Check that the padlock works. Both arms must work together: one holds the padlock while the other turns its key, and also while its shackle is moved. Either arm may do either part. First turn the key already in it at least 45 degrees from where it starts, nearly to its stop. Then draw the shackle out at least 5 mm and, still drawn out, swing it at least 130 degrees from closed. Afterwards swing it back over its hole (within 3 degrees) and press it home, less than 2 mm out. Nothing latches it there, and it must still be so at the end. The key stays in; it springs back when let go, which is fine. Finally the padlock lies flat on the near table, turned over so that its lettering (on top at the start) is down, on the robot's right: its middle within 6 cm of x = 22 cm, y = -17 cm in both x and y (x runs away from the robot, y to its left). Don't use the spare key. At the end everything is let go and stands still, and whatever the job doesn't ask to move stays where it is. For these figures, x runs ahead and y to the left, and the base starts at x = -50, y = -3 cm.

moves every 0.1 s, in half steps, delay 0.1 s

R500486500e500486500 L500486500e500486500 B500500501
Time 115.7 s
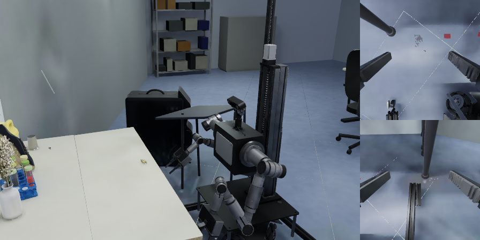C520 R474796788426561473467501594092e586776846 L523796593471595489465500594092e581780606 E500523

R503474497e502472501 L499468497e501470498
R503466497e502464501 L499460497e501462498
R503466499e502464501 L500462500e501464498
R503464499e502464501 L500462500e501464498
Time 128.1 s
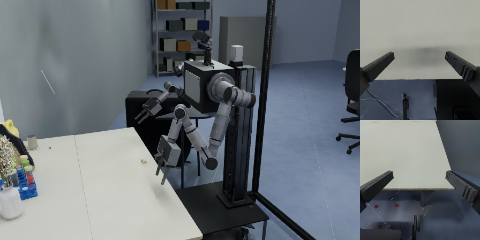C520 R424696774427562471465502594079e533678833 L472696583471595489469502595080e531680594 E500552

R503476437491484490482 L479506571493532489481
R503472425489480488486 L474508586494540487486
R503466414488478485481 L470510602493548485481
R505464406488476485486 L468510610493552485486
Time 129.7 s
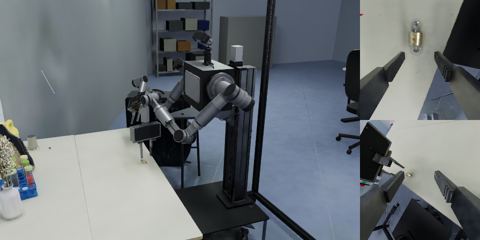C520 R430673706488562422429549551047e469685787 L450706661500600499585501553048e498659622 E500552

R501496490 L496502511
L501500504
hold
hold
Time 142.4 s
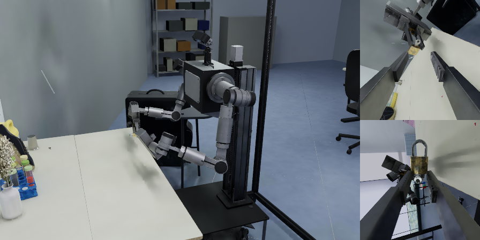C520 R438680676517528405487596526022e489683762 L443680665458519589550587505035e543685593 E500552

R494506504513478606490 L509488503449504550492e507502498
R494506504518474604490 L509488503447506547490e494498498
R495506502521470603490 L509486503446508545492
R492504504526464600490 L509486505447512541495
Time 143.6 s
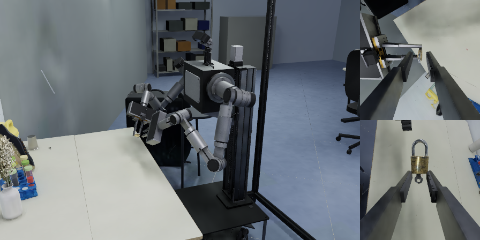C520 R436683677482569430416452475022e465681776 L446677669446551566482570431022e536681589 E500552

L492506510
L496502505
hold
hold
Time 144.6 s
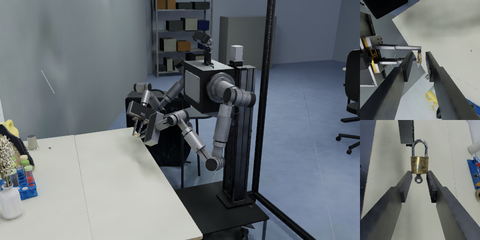C520 R435683677481569431418450473022e464680776 L443679672446551566483571431019e534682592 E500552

L489502507
L494500504500500500483
L499500502500500500484
L500500500500500500494
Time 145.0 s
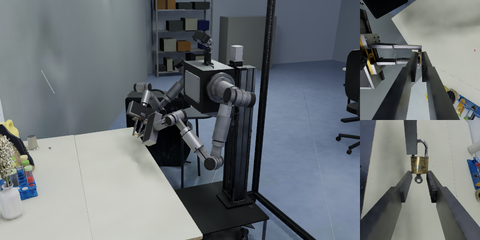C520 R435683677481569431418450473022e464680776 L441680673446551566483571431005e533682594 E500552

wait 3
L501498498
L504496495
L506494494
L507492492
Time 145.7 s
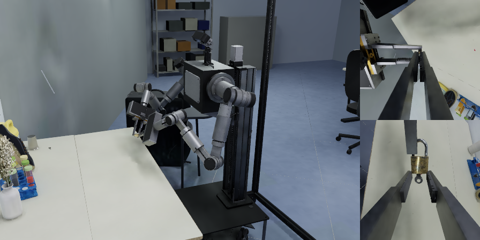C520 R435683677481569431418450473022e464680776 L441679673446551566482570431003e533682593 E500552

L505494491
L505494493
L503496497
hold
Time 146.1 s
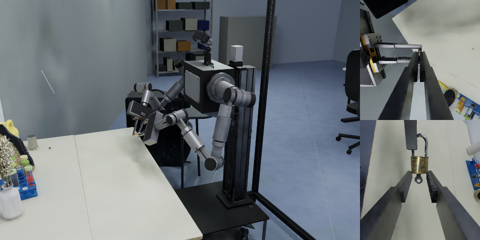C520 R436682677481569430418449473023e464680776 L442678672445551566482570431003e533681592 E500552

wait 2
L501498498505494493498
L501498496511490487498
L503498499525478471498
L503498499537466456498
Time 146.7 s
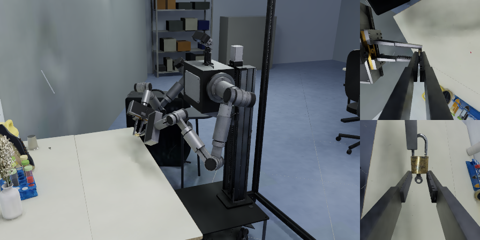C520 R436682676481568429418449473023e464680776 L443678671446551567493576436003e533682594 E500552

L500500500548454441498
L500500500557446429498
L500498500562444426498
L500500500562442426498
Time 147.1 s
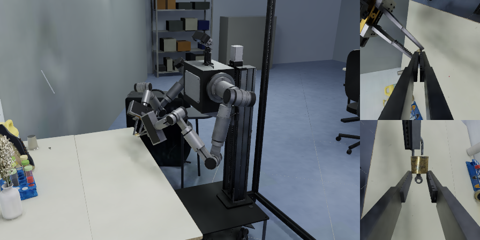C520 R436682676481568429418449473023e464680776 L443678671446551567549583476003e534686608 E500552

L499500502563442425498
L501498503563442425498
L502498501563442425498
L500498500562444426498e493488580
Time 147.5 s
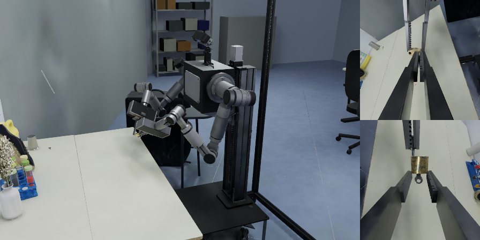C520 R436682676481568429418449473023e464680776 L443677671446551567584538539003e534687626 E500552

L499498502551454440498e492486565
L499500502541462451498
L499500502527474465498
L500498500516484480498
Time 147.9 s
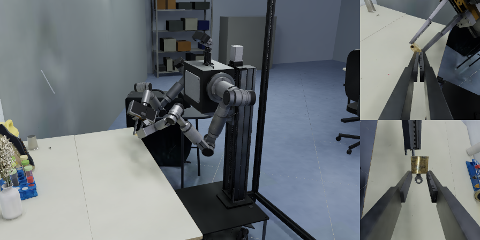C520 R436682676481568429418449473023e464680776 L442677671446551567571485569003e532685640 E500552

L500498500507492492498
Le502502494
Le501502490
hold
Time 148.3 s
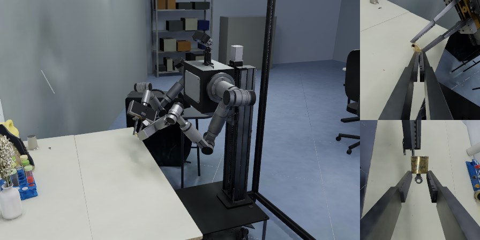C520 R436682676481568429418449473023e464680776 L442677671446551566566477572003e532684642 E500552

hold
hold
L500500500495506507498
L500498500488512515498
L501500498473526533498
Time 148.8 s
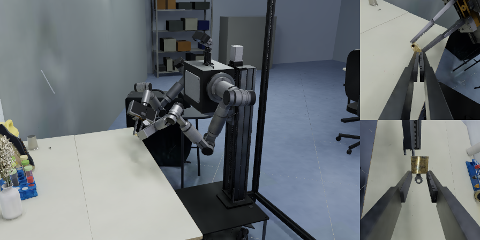C520 R436682676481568429418449473023e464680776 L442677671446551567568481570003e532685640 E500552

L500500500460536547498
L503502499449546560498
L501502498441554570498
L501502498439556572498
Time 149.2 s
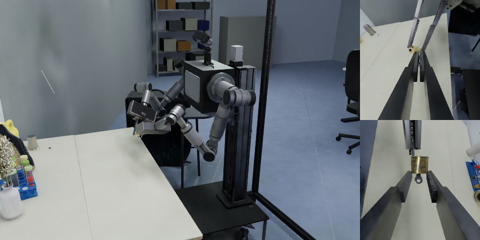C520 R436682676481568429419449472023e464680776 L443678671446551567584531544003e534687627 E500552

L501500496438556574498
L501502498438556574498
L501502498438556574498
L499500496438556574498e497474406
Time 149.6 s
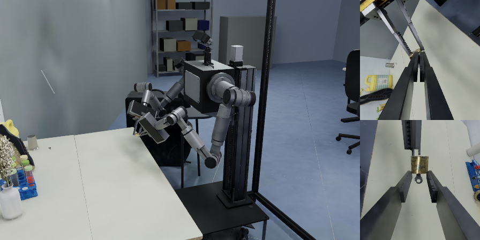C520 R436682676481568429419449472023e464680776 L443678672446551566557581484003e534686608 E500552

L501502498439556572498e494468409
L501502498448548562498
L499500496455542554498
L499500497468528536498
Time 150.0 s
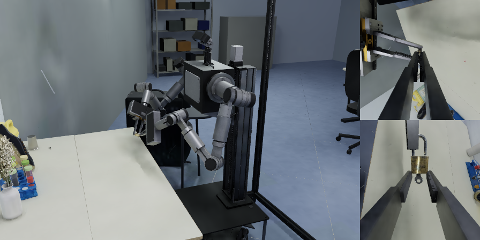C520 R436682676481568429419449472023e464680776 L443678671446551566498578438003e533681592 E500552

L499500497482516521498
L497500501492508510498
L497504503
L493506508
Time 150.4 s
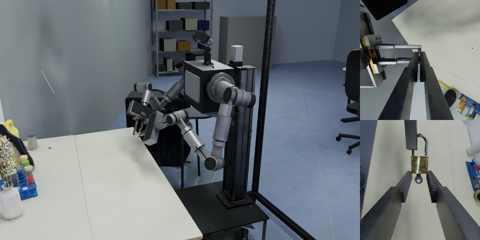C520 R436682676481568430419449472023e464680776 L443678671446551567480569431003e532679587 E500552

L490508511
L490508511
L492510512
L492508510
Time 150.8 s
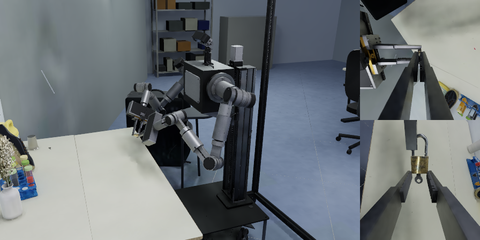C520 R434683678480570431418449472023e464680776 L441680673446552566481569430003e532679589 E500552

L495504507
L499502504
hold
hold
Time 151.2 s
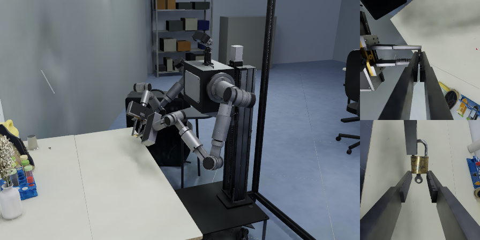C520 R434684678480570431418449472023e464680776 L440681674446552566481569430003e531679590 E500552

hold
L500498500
L501496496
L503496497499500502522
L501500498499500502522
L503498497500500500515
L505496493
L508492490
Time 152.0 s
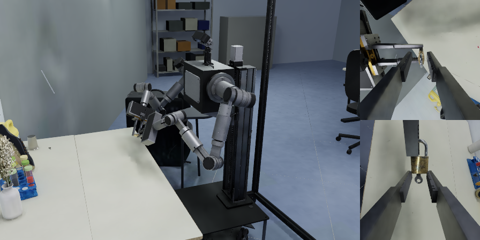C520 R435683678480570431418450473023e464680776 L440679674445551566479569430024e531679589 E500552

L510490489
L512490483
L515488482
R499504504503500499490 L516488478
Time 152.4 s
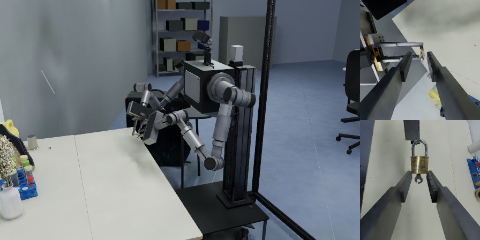C520 R435683678480570431418450473023e464680776 L442677671445551566479569430024e533678587 E500552

R497508509507500498490 L516488474
R492518516515500495490 L516492465
R486526523521500495490 L518494460
R480534531528500493490 L519496458
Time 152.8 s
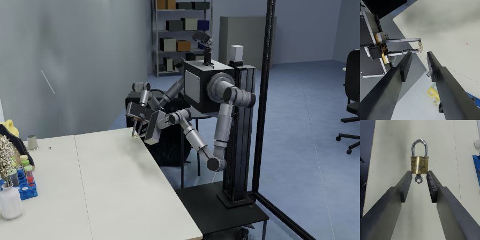C520 R434686680482575436417454469023e461678775 L446675665445551566479569430024e536677582 E500552

R478542537533498490490 L517498459
R477542541535500491490 L516500461
R477544541537500492490 L514500460
R475544540537500492490 L513502464
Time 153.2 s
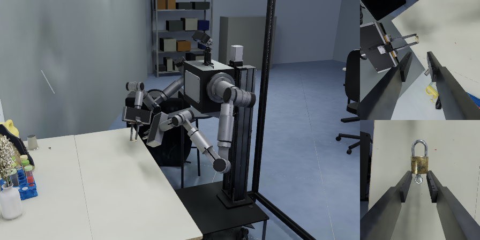C520 R430696688488589457414469459023e454672771 L449675657445551566479568430024e541674575 E500552

R477542541537500490490 L511502468
R478542539536500489490 L508502477
R478542539535500491490 L505500485e511486481
R480536533530500494490e499478468 L502500494e505488485
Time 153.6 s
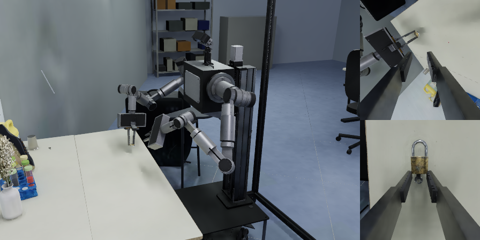C520 R425705697496598482413488453023e449665766 L451675651445551566480568430024e546672570 E500552

R484528526524500493490e505482468
R492524516515500495490
R494520511510500497490
R498520506
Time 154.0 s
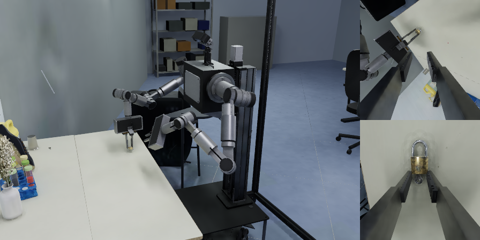C520 R422712702500600498412499452023e449661761 L451675651445551566480568430024e546671569 E500552

R499518502
R500512500
R500508500e516510491
Re514508490
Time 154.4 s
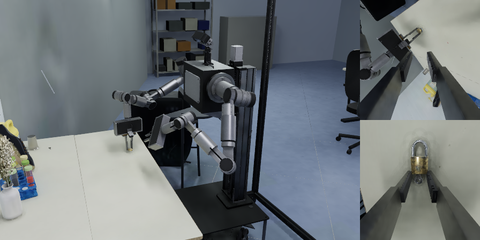C520 R421714702500600499412499452023e450662760 L451675650445551566480569430024e546671569 E500552

hold
hold
hold
R500500500500500500516
R500498500500500500516
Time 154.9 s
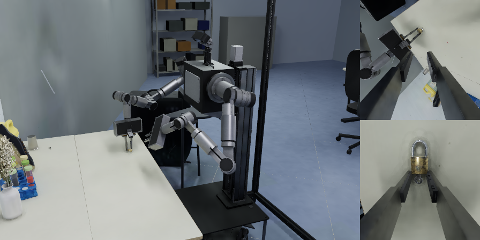C520 R421715702499600499412499452024e451662760 L451675650445551566480569430024e546671569 E500552

R500498500500500500512
hold
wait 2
R500488500
R500476500
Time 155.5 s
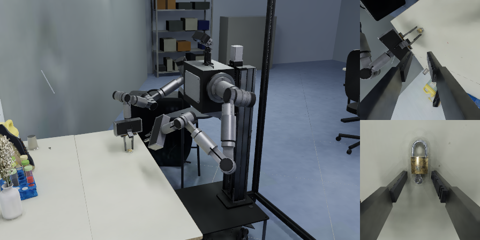C520 R421715702500600499412500452038e451662759 L451675650445551566480569430024e546671569 E500552

R500452500
R500434500
R499444497
R499464497e505488480
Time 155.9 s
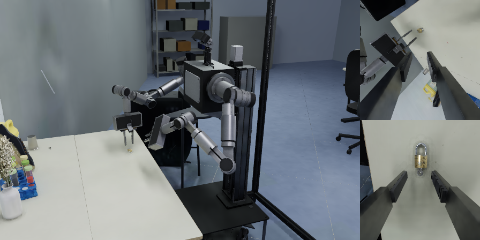C520 R421705702500600500412500452038e449659758 L451675650445551566480569430024e546671569 E500552

R500482500e509498486
R502496501
hold
hold
